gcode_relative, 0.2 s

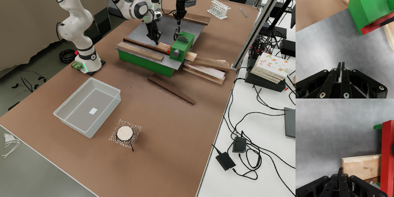R 387 -179 132, 34 1 -94, 94 1 34, 0. L 456 61 196, 7 -13 -99, -41 -91 9, 7. Camera 862 -1145 868, -30 52 -80, 87 49 -1

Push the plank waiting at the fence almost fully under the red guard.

T1 G91 G1 X17.1 Y0.7 Z0.3 A0.2 B0.0 C0.2 S0.3
T2 G91 G1 X16.1 Y37.4 Z0.4 A0.4 B-0.4 C-7.9 S0.0
